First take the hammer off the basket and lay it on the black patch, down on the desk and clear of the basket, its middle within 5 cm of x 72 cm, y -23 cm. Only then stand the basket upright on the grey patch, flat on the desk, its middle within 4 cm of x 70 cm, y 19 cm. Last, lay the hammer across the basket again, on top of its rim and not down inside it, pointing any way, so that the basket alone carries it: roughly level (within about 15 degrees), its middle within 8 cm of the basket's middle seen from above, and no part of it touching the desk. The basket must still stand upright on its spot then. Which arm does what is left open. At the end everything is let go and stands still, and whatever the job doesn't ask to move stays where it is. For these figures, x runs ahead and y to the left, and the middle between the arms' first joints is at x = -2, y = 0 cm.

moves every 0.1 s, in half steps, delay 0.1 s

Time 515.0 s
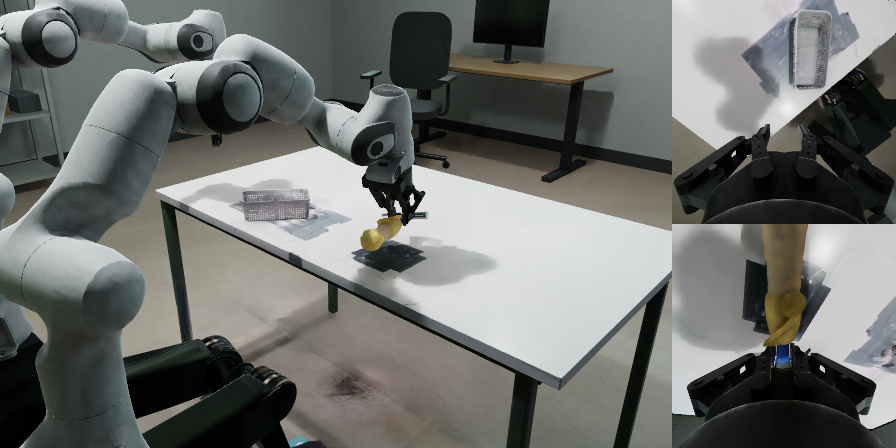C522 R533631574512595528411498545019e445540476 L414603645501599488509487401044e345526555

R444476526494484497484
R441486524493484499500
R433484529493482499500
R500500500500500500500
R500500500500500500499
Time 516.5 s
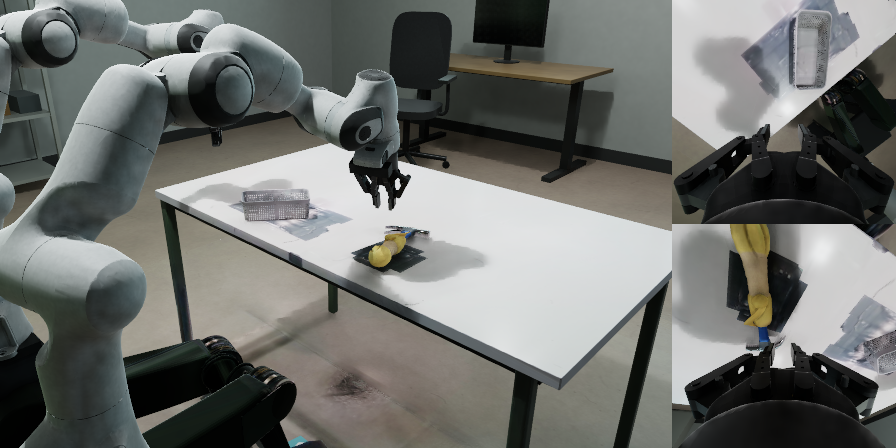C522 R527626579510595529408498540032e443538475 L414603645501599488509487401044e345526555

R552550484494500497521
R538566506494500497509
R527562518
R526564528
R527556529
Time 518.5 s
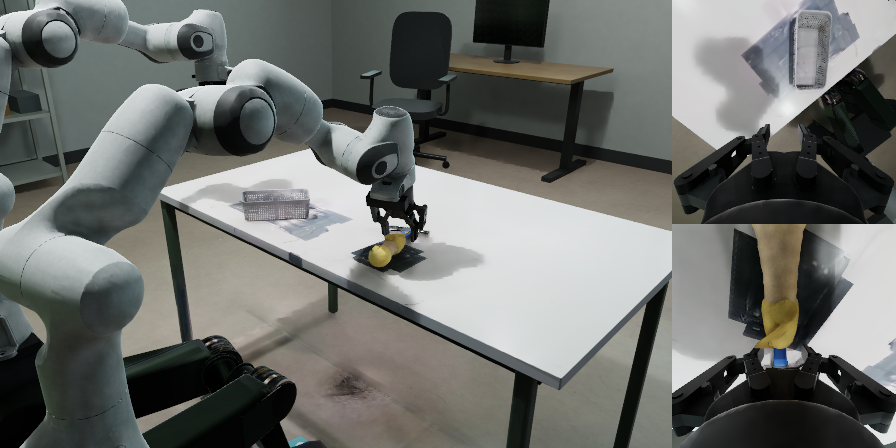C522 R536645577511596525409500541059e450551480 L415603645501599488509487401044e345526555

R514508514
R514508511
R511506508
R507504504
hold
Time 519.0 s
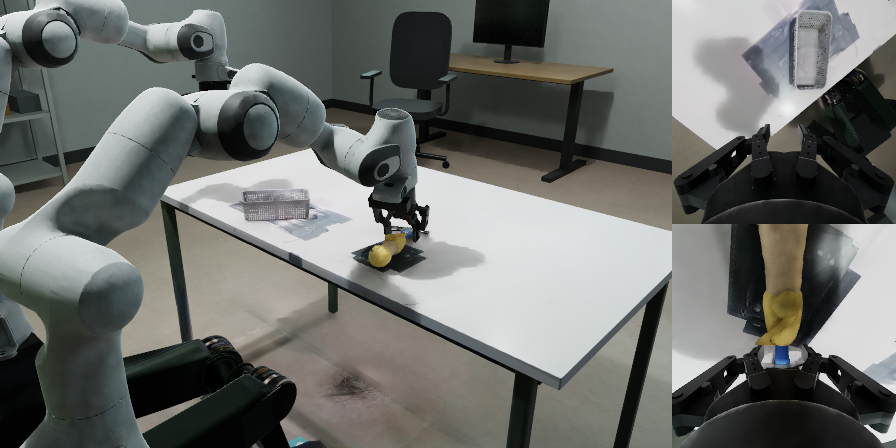C522 R537646579511596527409500541059e451553481 L415604645501599488509488401044e345526555

hold
R497496497
R497496497
R497498497
R497498497
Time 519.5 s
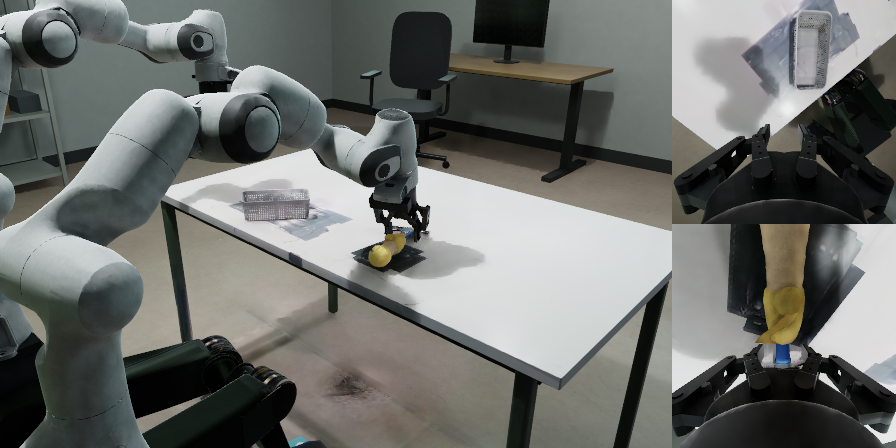C522 R538647579512596527409500541059e451554481 L415604645501599488509488401044e345526555

R497498497
R497498497
R497498497
R497498497
R497498497
R497498497
R497498497
R497498497
R497498497
R497498497
R497498497500500500460
R497498497500500500460
R496498496500500500460
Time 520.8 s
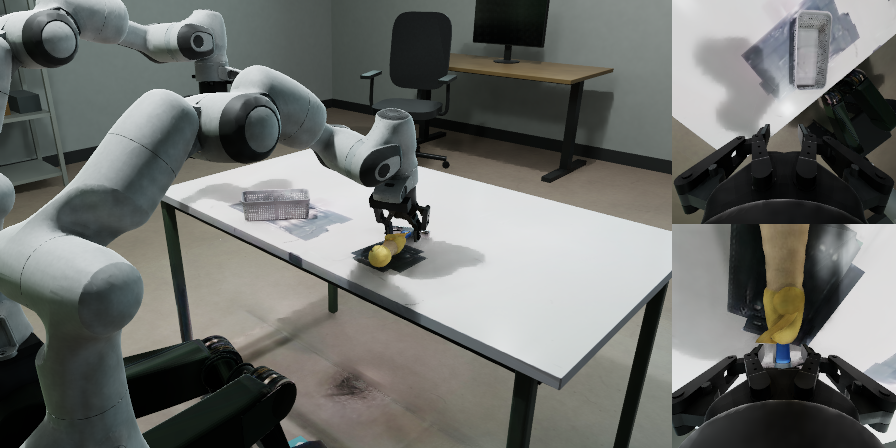C522 R538646579512596526409500541051e451553481 L415604645501599488509488401044e345526555

R496500496500500500460
R497500497500500500472
R497502497500500500477
R497502500500498500477
R499502501500498500477
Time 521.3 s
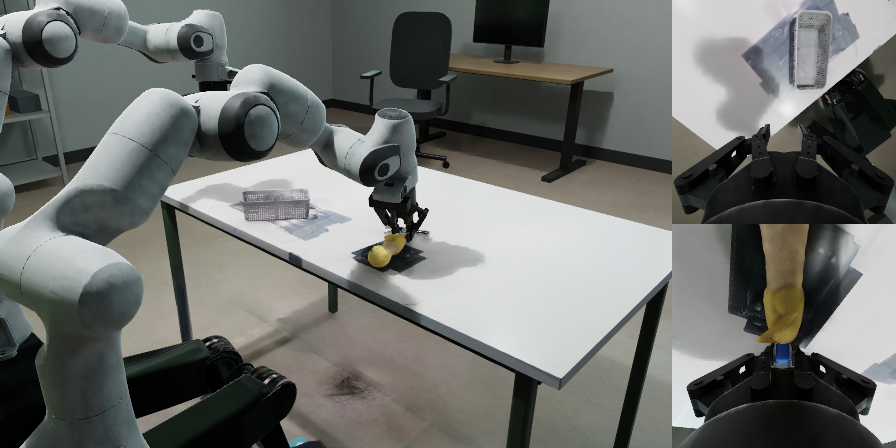C522 R538646579512596526409500541023e451553481 L415604645501599488509488401044e345526555

R499502501
hold
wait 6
R499480501
R499460501
R487428507
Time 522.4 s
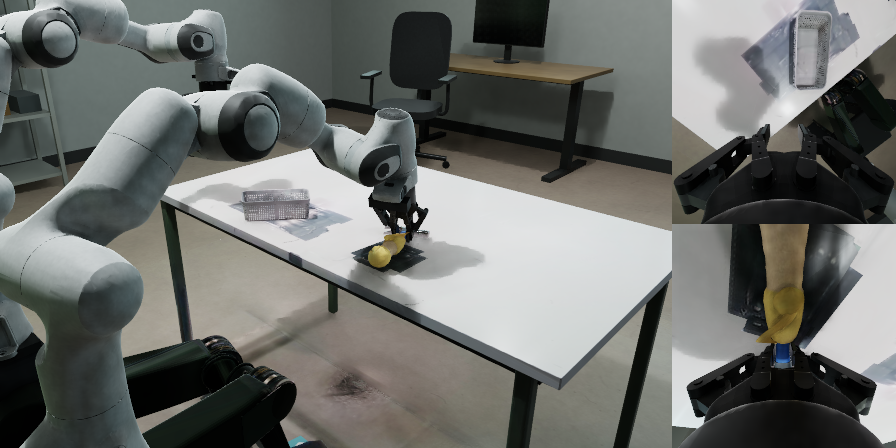C522 R537646579512596526409500541023e451552481 L415604645501599488509487401044e345526555

R479396513500496500490
R458390523499492501490
R441396529499490501490
R441420529499490501490
R435440532500490500490
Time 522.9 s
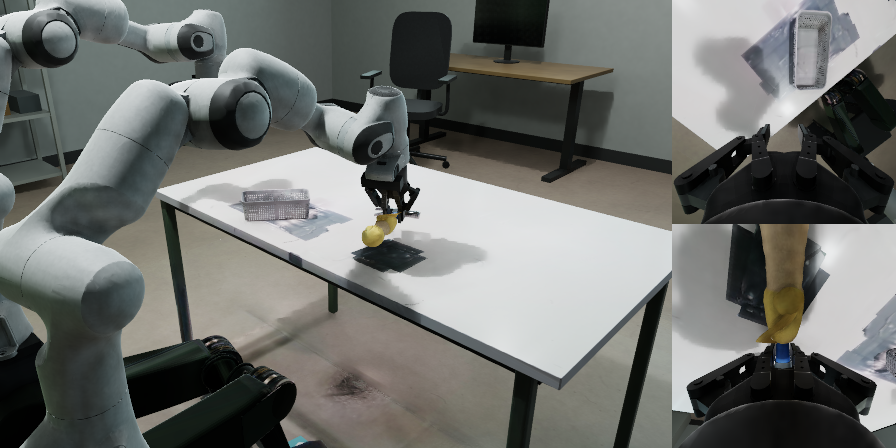C522 R531634583510596527407500535023e448547480 L415604645501599488509487401044e345526555

R433454532500490500490
R440460531500490500490
R438456532500488500490
R436450535499488499490
R443450531499488499490
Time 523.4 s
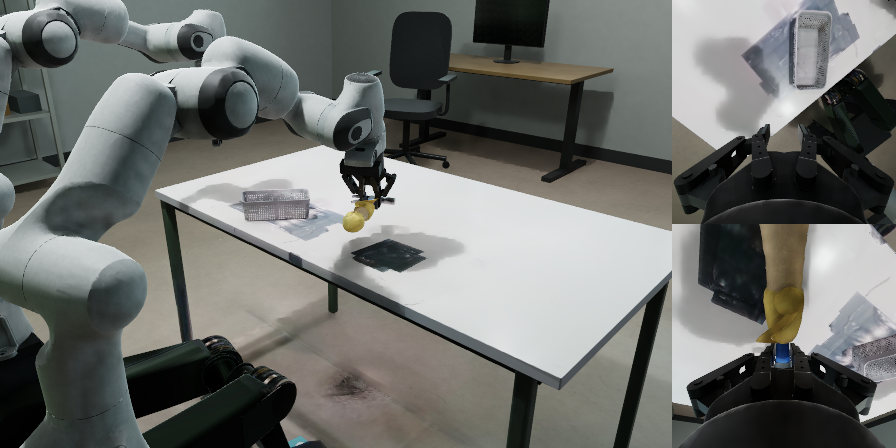C522 R516628592508596528403500526023e442543480 L415604645501599488509487401044e345526555

R438450532499488501490
R434452534499488501490
R443458531500490500490
R438462535500490500490
R436468538500490500490
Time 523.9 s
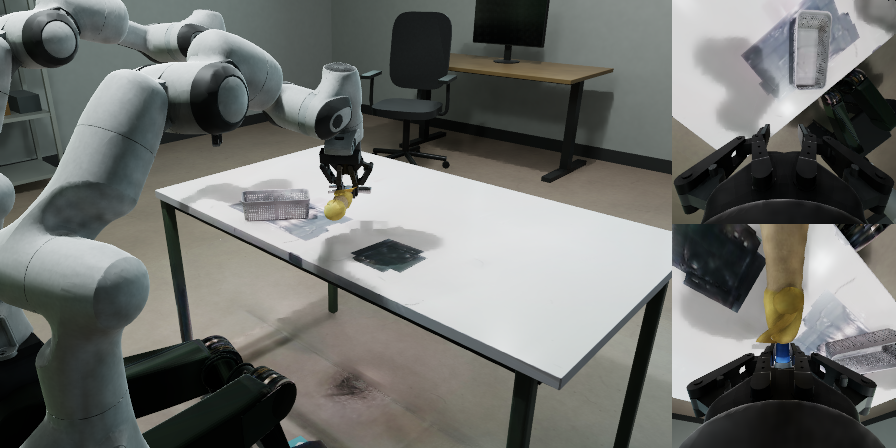C522 R503624599505596529402500518023e438542481 L415604645501599487509487401044e345526555

R441470535499490499490
R438472538499490499490
R437474542500490500490
R444472541500492500490
R443472545500492500490
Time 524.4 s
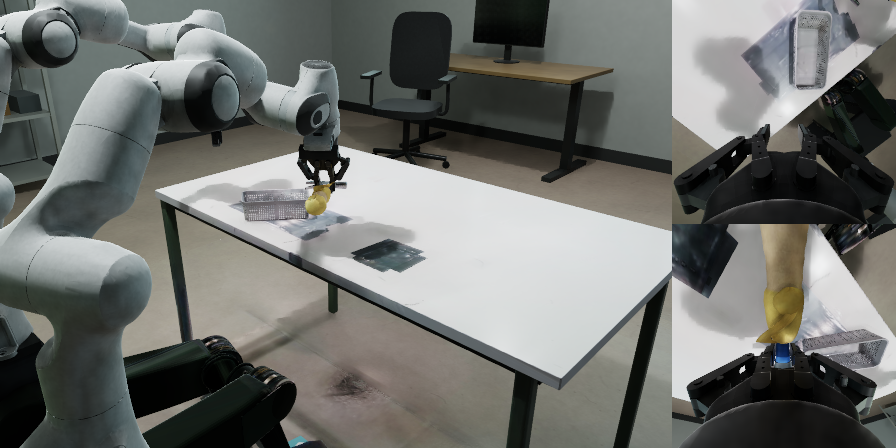C522 R488624606503596529400500509023e434541483 L415604645501599487509487401044e345526555

R441472549500492500490
R448474548500494500490
R446478553500492500490
R444482558501492499490
R451486556
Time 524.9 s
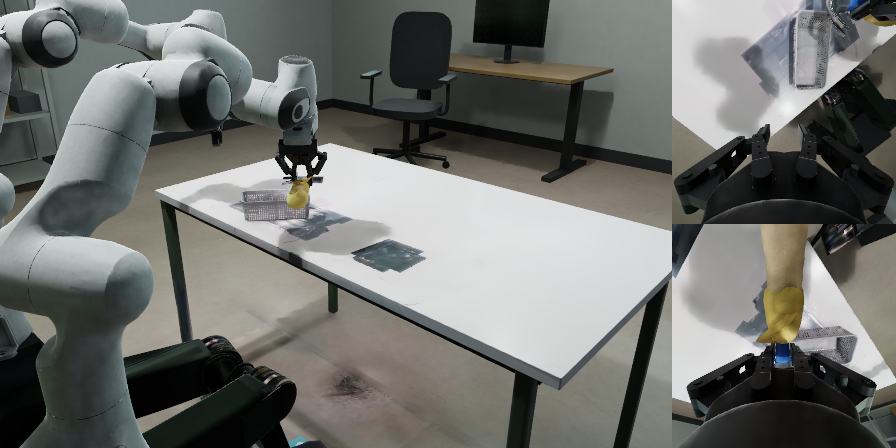C522 R474622612499596528400499500023e430542485 L415604645501599487509487401044e345526555

R453488557501496499490
R458488554500496500490
R467488551500498500490
R475486549500500500490
R484486543501500499490
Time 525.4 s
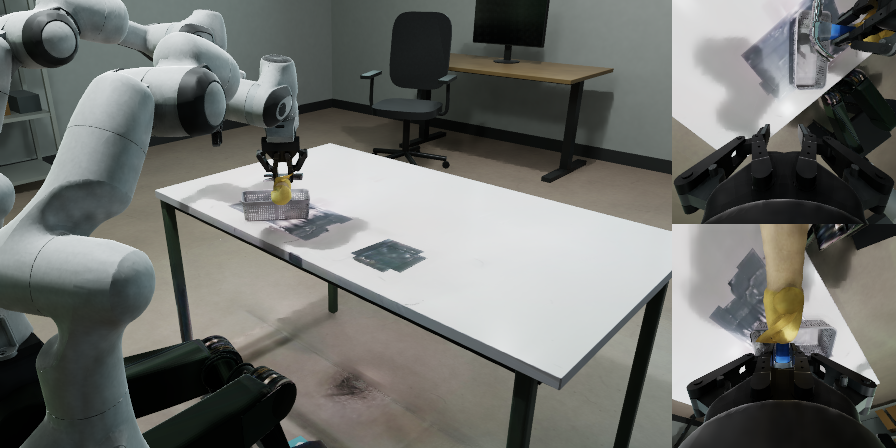C522 R460622619497596528400499492023e426545488 L415604645501599487509487401044e345526555

R489486540
R494486535
R499484530
R500484528500504500490
R500484528
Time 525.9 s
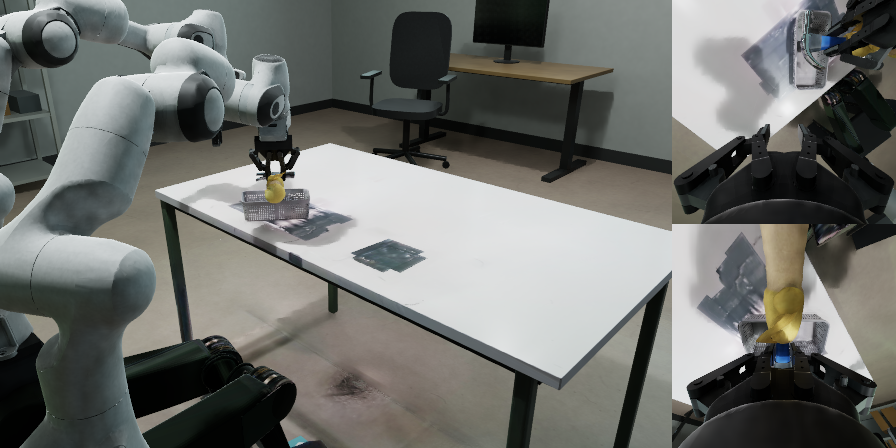C522 R456623622497596528401500490023e425547490 L415604645501599487509487401044e345526555

R499484527
R499486530501504499490
R503486525
R506486523
R510486518500506500490
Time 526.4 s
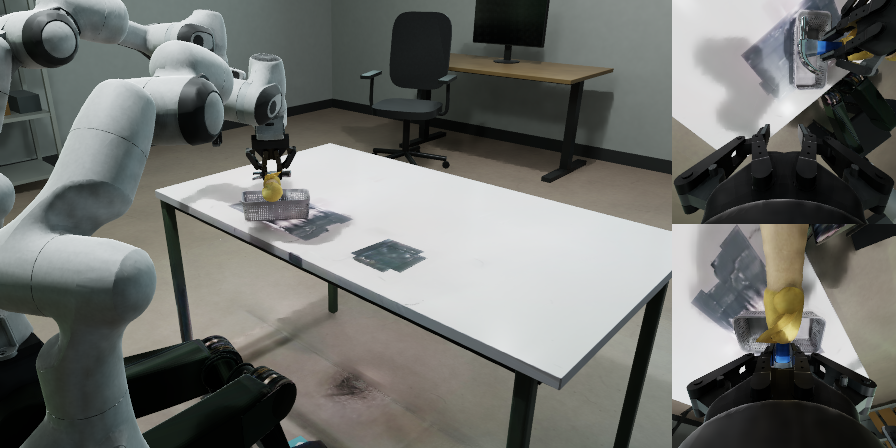C522 R454623624497596528401500488023e425549491 L415604645501599487509487401044e345526555

R514486517500506500490
R514484517500506500490
R514482520503506500490
R514478520504504499490
R513474518506502497490
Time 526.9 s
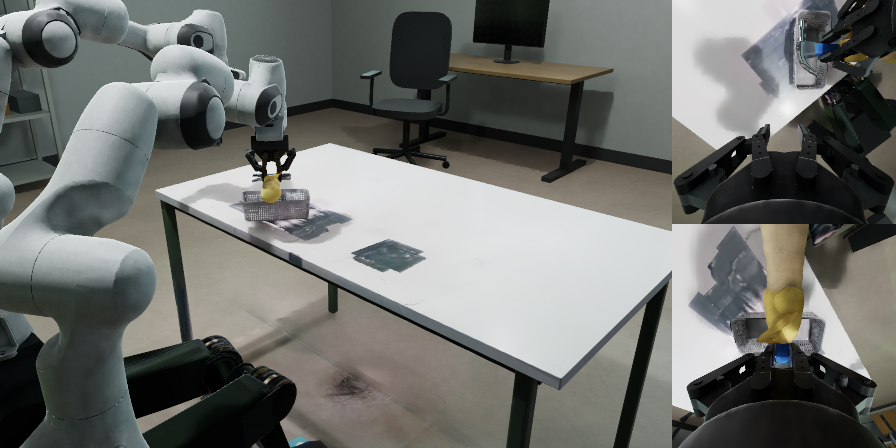C522 R454624624496596526401499490023e425551492 L415604645501599487509487401044e345526555

R510474513
R504478507
R500488500
R497498497
R497502494
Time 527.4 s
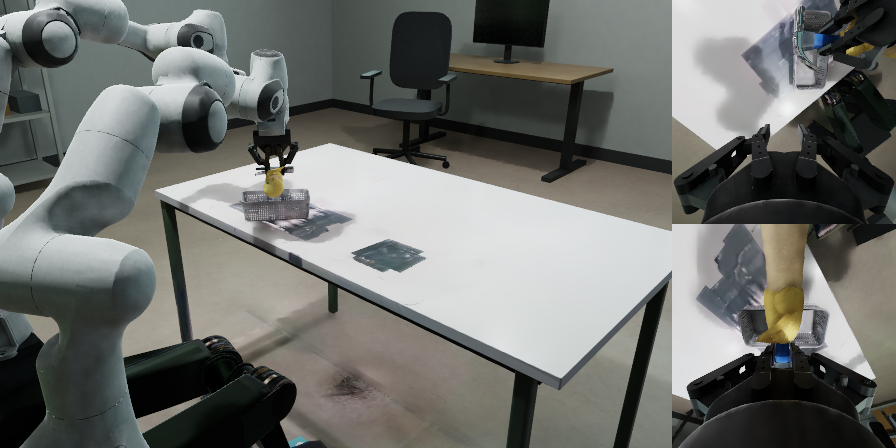C522 R456620627498596529400500491023e425553493 L415604645501599487509487401044e345526555

R497504494
R497504494
R497504494
R499502496
R499500496
hold
R499496499
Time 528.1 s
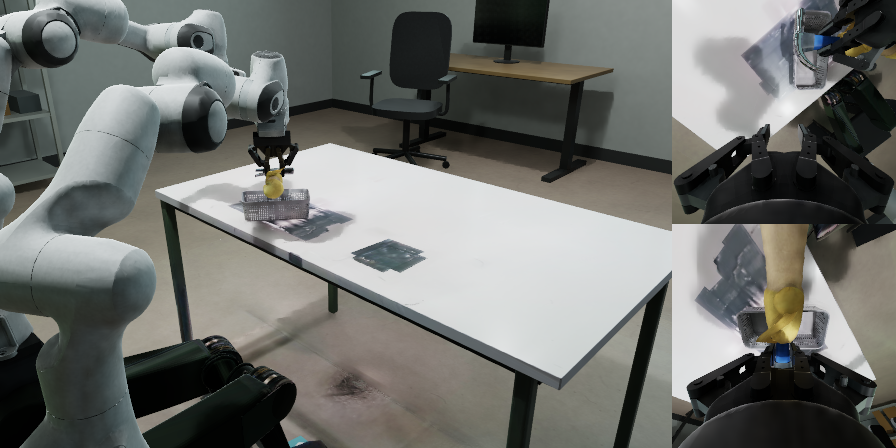C522 R456621626497596528400500491023e425553493 L415604645501599487509487401044e345526555

R499496499
R499496499
R499496499
R500496500
hold
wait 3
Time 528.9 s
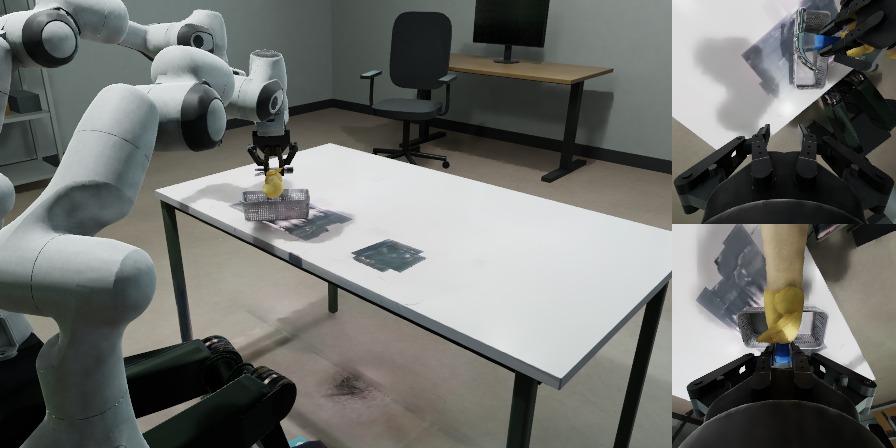C522 R455621626498596528400500491023e425552493 L415604645501599487509487401044e345526555

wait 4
R501516499
R500530497
R500530497
R499536496
R499534499
R499532499
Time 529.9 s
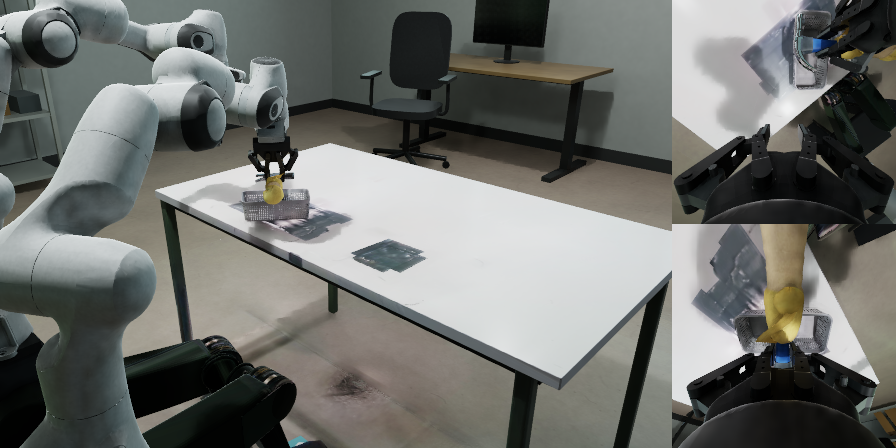C522 R456626625498596528400501491023e425552493 L415604645501599487509487401044e345526555

R499526501
R499522501
R499522504
R499522504
R500518506
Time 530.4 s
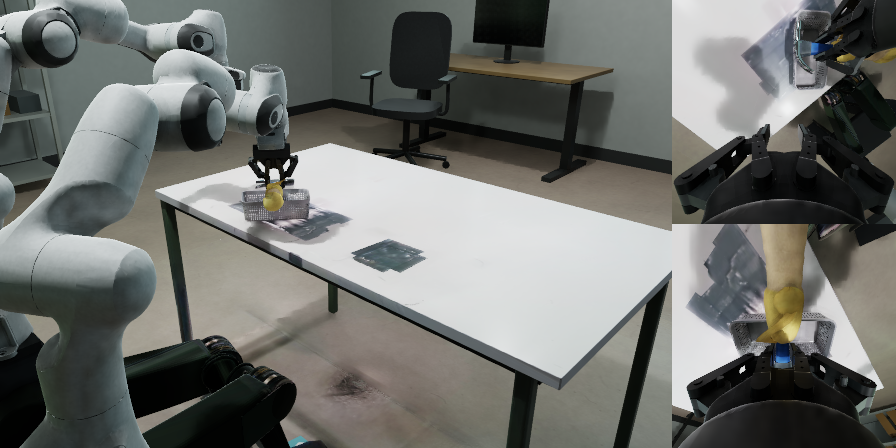C522 R456629624498596528400501492023e425552493 L415604645501599487509487401044e345526555

R499520507
R499520507
R500518508
R499516510
R499512510
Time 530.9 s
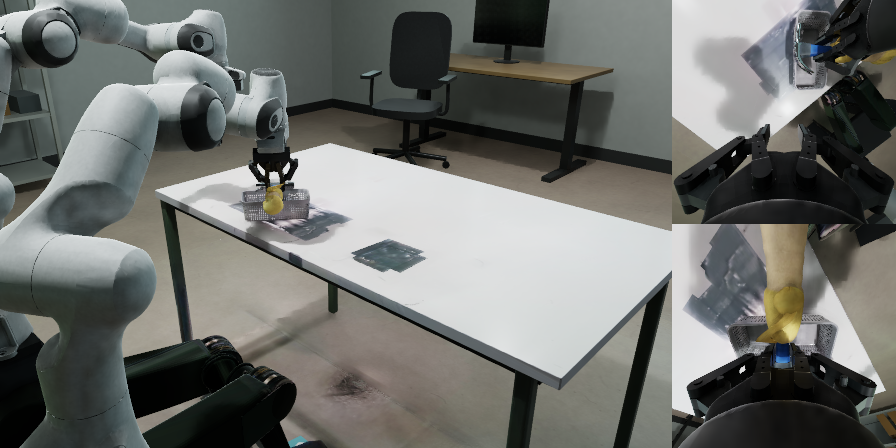C522 R456631624498596528400501492023e425552493 L415604645501599487509487401044e345526555

R499512510
R499512510
R499512510
R499512510
R499510510
R500510508
R500510508
R500510508
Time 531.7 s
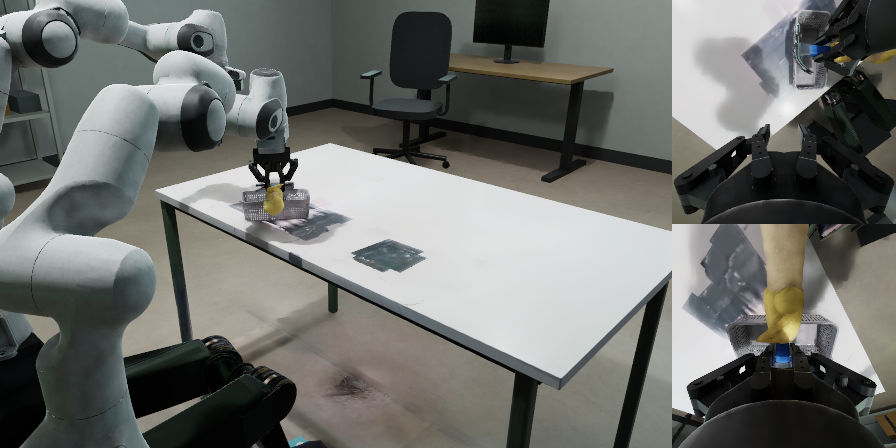C522 R456631624499596528400501491023e425552493 L415604645501599487509487401044e345526555

R500510506
R499510501
R499510499
R497510497
R497510497
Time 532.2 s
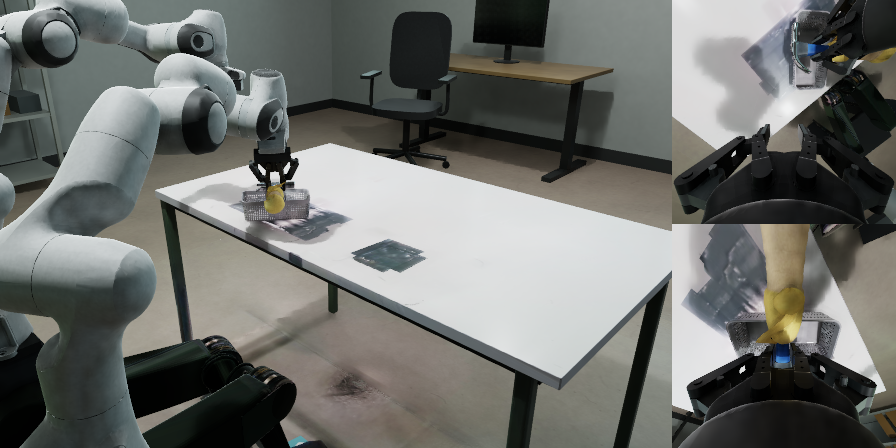C522 R456631626499596529400502491023e425554494 L415604645501599487509487401044e345526555

R499510496499502504537
R499508496499502504537
R499508496499502504537
R499504496500502503528
R499494499500500503516
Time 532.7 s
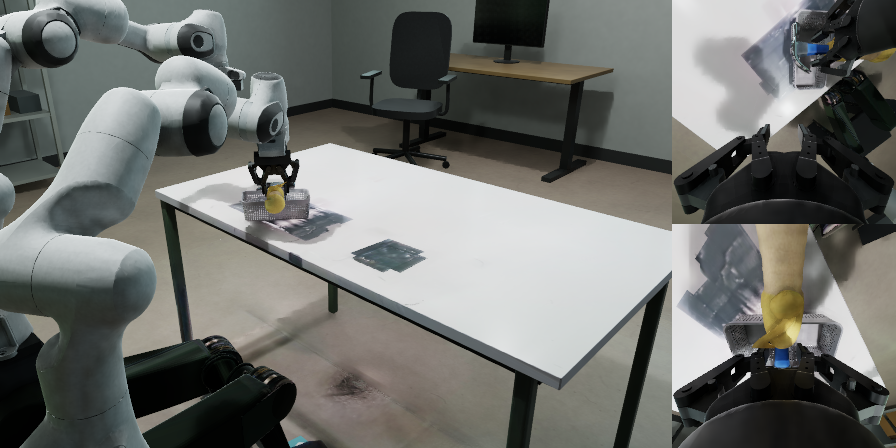C522 R456634625498596528400501491050e425555494 L415604645501599488509487401044e345526555

R499484499
R499482499
R499486496
R498492493
R496496490
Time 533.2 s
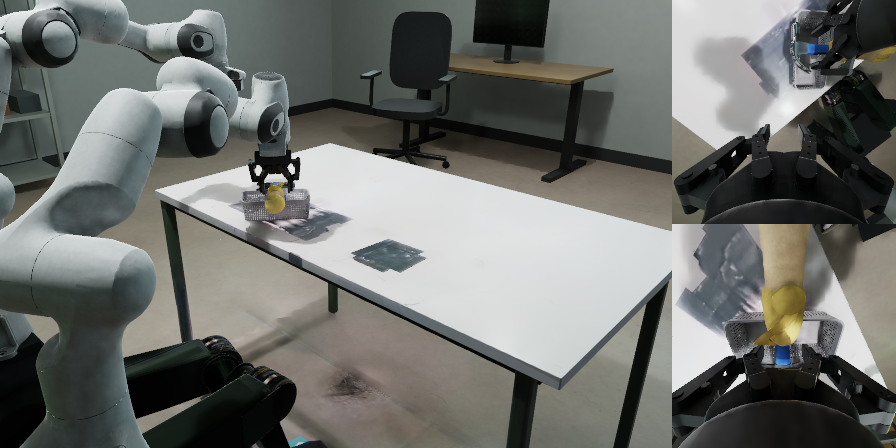C522 R456633626498596530400500491060e426555494 L415604645501599488509487401044e345526555

R496498490
R497498492
R498496493
R500476489
R500458483
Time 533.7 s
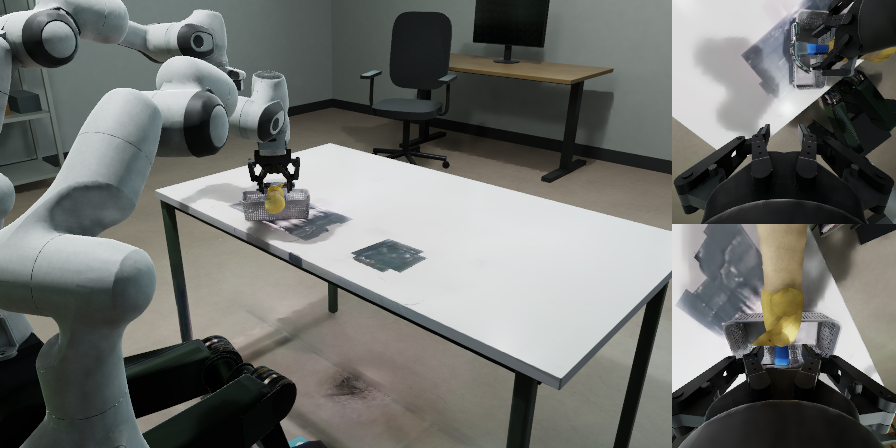C522 R456632626497596528400500491060e425554494 L415604645501599488509487401044e345526555

R502428469
R503406453
R504400429
R506404408
R505416394
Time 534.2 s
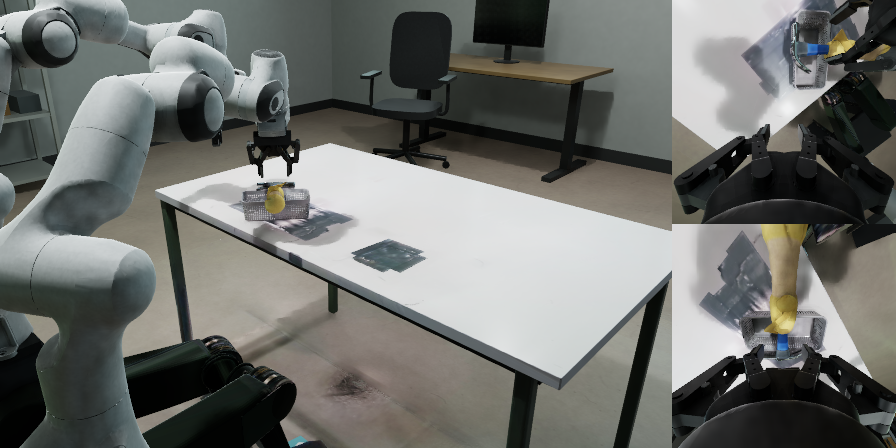C522 R457615620497596529400500490060e425544487 L415604645501599488509487401044e345526555

R505428388
R505440394
R504450404
R502472432
R502492458
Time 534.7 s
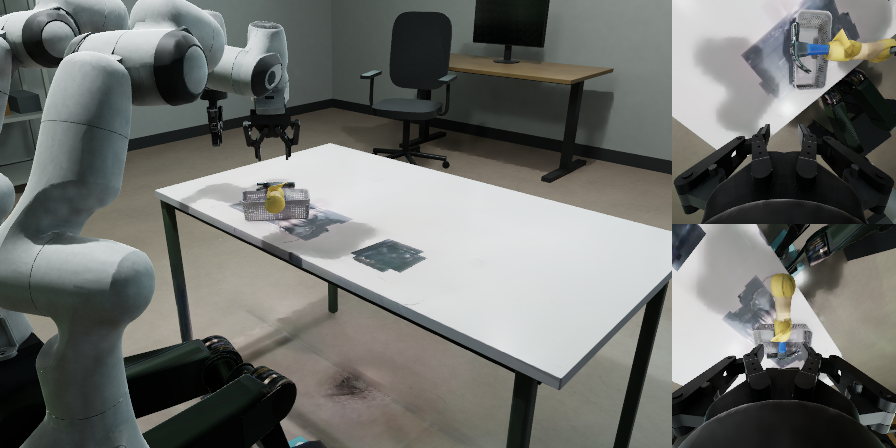C522 R457603606497596528401500490060e423529476 L415604645501599488509487401044e345526555

R502506477
R506514491
R507512498
R507508501
R509504503
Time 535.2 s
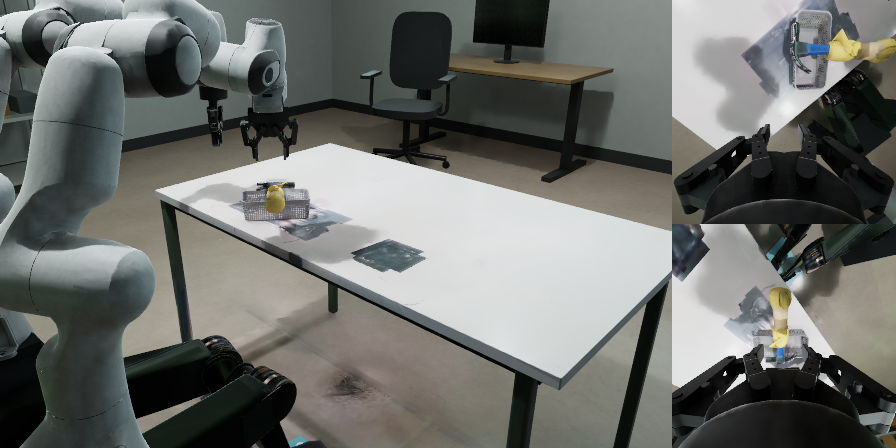C522 R457602601496596527401499490060e422525472 L415604645501599488509487401044e345526555

R509502503
R507500501
hold
hold
hold
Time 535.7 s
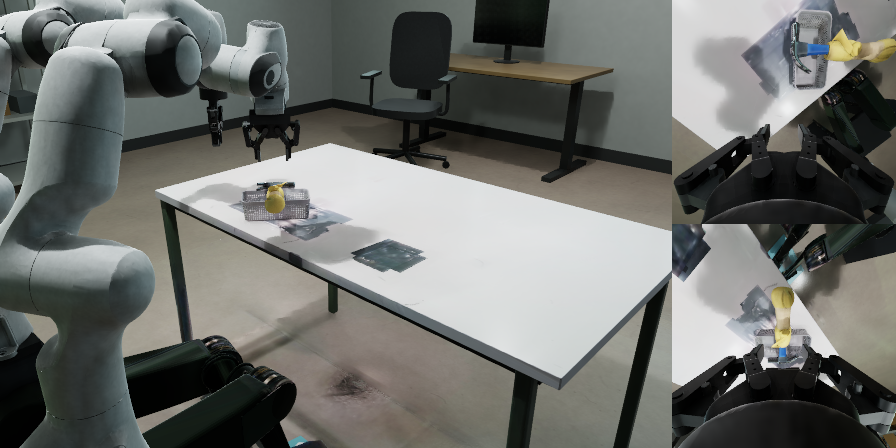C522 R458602602497596528400500491060e422525472 L415604645501599488509487401044e345526555

hold
hold
hold
hold
hold
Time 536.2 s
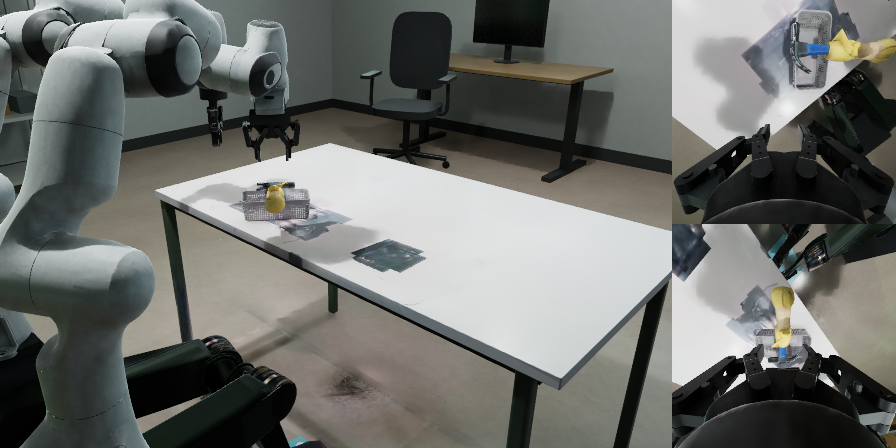C522 R458602602497596528400500491060e422525472 L415604645501599488509487401044e345526555

hold
hold
hold
hold
hold
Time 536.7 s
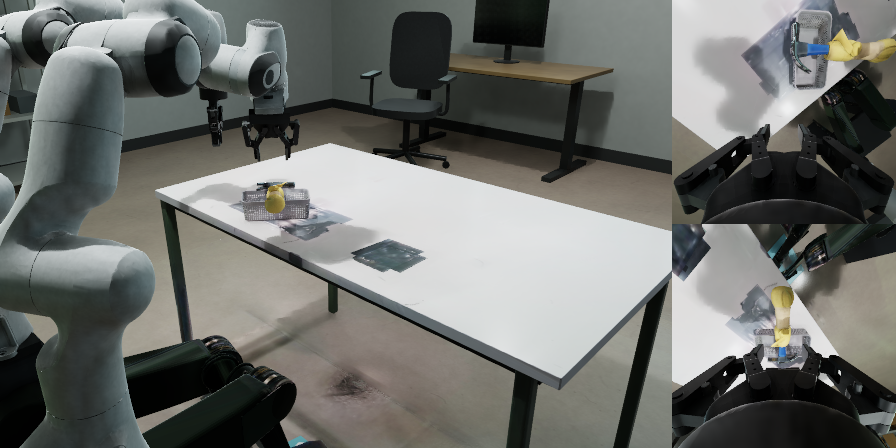C522 R458602602497596528400500491060e422525472 L415604645501599488509487401044e345526555

hold
hold
hold
hold
hold
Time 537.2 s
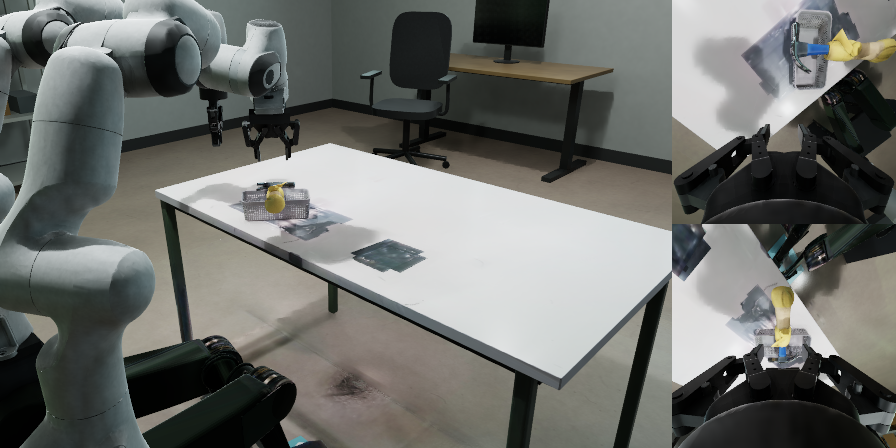C522 R458602602497596528400500491060e422525472 L415604645501599488509487401044e345526555

done
